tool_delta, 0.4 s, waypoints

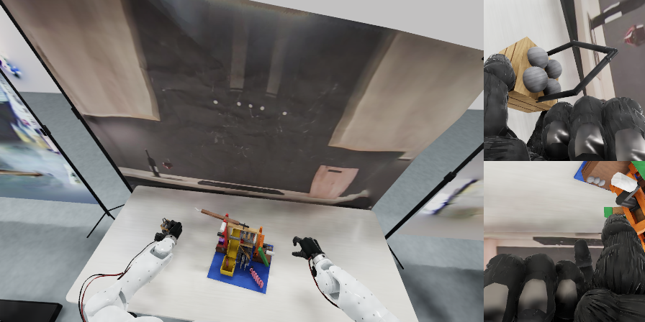R 262 1047 463, -68 71 19, -27 -1 -96, 30, tips -7 -121 184, -10 -167 183, -4 -125 121, 9 -127 110, 20 -126 101. L -408 1187 660, -68 58 46, 57 2 82, 51, tips -7 109 190, -10 177 188, 1 125 124, 13 124 111, 23 124 101. Camera 1274, 1 71 71, 100 -1 0

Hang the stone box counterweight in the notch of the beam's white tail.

R500500500500500500504t501499500i501501500l500500500 L503500499500500499450t499501500m500500500l500500500
